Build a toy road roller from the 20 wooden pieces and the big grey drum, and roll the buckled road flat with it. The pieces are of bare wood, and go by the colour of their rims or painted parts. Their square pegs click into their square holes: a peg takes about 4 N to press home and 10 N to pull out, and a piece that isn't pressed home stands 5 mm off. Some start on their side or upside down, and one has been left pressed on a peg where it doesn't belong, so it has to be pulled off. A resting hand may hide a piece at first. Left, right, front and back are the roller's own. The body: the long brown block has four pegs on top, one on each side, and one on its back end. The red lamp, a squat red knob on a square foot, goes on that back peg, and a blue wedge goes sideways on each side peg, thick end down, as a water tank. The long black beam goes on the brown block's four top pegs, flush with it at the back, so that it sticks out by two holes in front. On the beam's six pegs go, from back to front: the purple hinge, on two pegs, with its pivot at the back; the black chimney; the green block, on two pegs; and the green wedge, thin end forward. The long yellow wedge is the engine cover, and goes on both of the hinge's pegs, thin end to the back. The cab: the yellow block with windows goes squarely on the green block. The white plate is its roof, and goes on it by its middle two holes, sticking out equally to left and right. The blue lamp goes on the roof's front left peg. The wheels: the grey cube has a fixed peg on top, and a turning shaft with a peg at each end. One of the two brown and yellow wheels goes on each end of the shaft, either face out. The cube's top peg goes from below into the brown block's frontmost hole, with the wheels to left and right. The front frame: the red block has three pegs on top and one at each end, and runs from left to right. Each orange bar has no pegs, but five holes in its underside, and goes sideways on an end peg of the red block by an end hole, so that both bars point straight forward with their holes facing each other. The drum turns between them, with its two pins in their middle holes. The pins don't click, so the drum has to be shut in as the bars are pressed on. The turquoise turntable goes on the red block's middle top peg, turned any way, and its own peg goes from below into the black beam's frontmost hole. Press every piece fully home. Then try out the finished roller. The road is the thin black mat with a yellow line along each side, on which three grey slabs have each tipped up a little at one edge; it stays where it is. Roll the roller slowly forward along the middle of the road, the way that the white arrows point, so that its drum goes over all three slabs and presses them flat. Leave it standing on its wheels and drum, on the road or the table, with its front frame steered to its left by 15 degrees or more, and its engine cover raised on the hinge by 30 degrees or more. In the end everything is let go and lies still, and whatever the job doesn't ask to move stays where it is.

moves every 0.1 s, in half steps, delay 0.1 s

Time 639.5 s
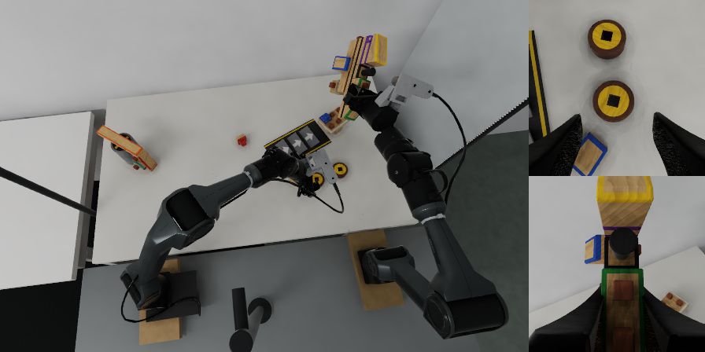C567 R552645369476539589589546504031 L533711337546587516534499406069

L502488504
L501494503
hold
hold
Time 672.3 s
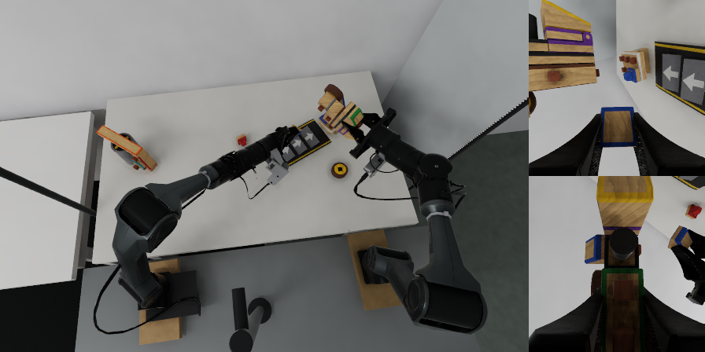C567 R550661360437528573433529431031 L518685362572532562462592495031

R462482482494488527490 L536402467531530475490
R466486480498486518490 L531406470528526475490
R466488480500484514490 L523414479523520479490
R464486479501484513490 L524420489520516480490
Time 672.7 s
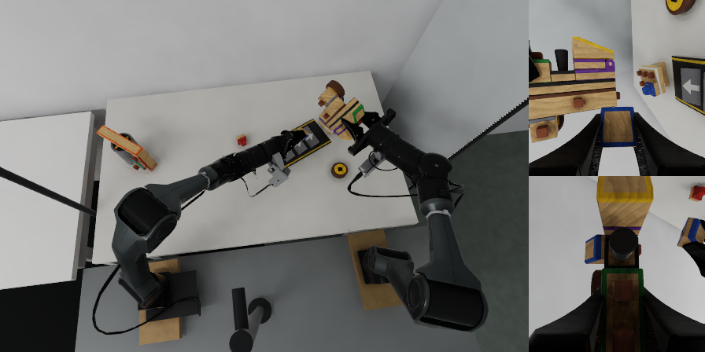C567 R550660361437525574429520433031 L522681358580525555466594507031

R464486479501484513490 L524422497518514481490
R466488480502484511490 L526418500519512479490
R470490480502484508490 L528420504519512479490
R473492482501486506490 L528426504518512481490
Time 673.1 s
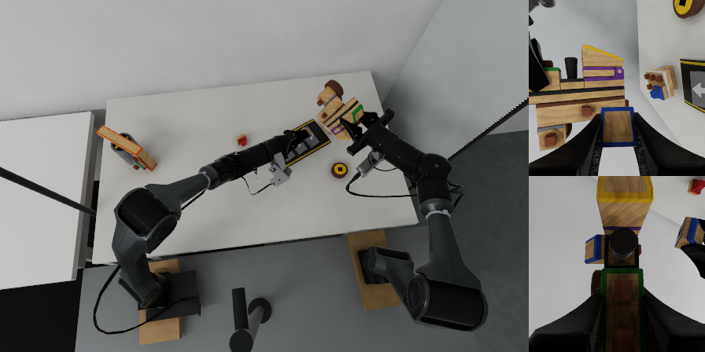C567 R548660360435523573429518432031 L524679357582522553468594510031

R480494487501490503490 L528430504515512481490
R488496492501494503490 L522432503515512481490
R495498497 L516434501514510483490
L513436499514510483490
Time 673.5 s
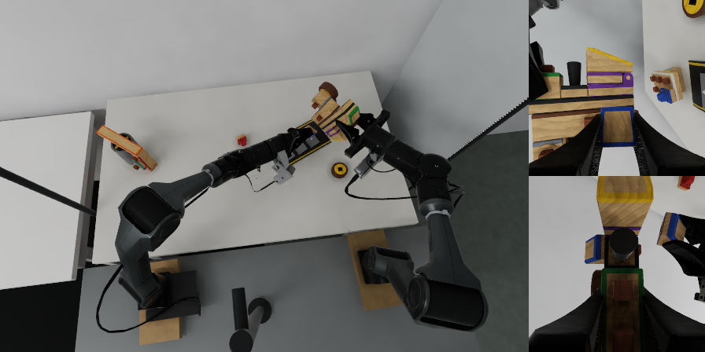C567 R545659358431521570432517428031 L526678358583521551469594512031

L510436499514508483490
L510436499514508483490
L509436501514508483490
L507444500513508484490
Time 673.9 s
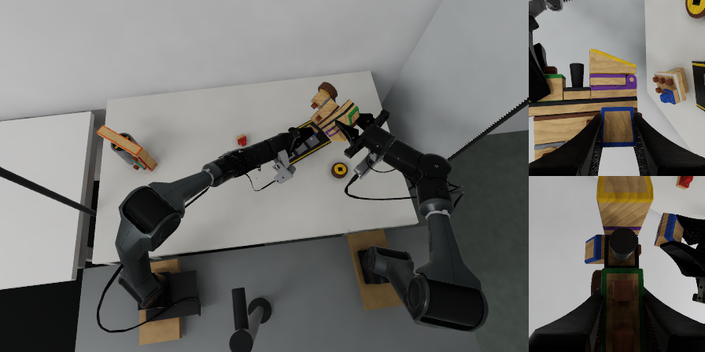C567 R545659358431521569433516428031 L527676358584519551471595514031

L502460501508504488490
L499476502504502493490
L496488502
L496492502
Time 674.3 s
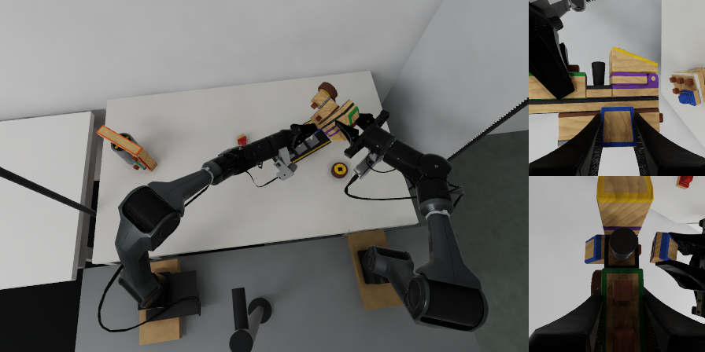C567 R545659358431521569433516428031 L528671358586512549476595518031

L500494500
L500494500
L500496500
hold
hold
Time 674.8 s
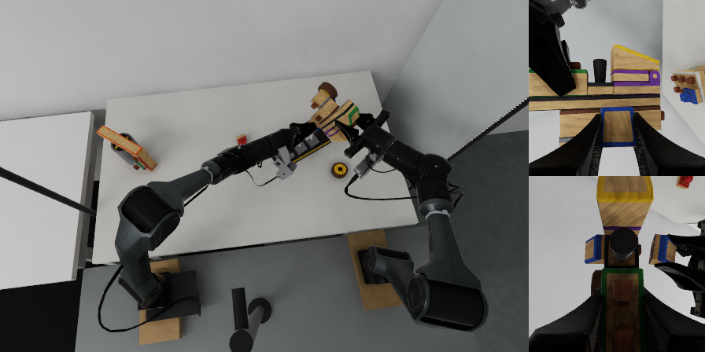C567 R545659358431521569433516428031 L528670358586512549476595518031

hold
L504496501501498498490
L506492502
L510492507
L514496507
L512504503
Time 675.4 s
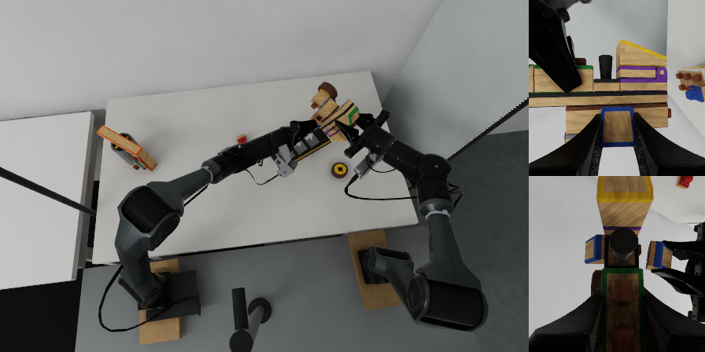C567 R545659358431521569433516428031 L529668359586510550478595520031

L509514501
L507524500
L507524500
L507524500
L506524499
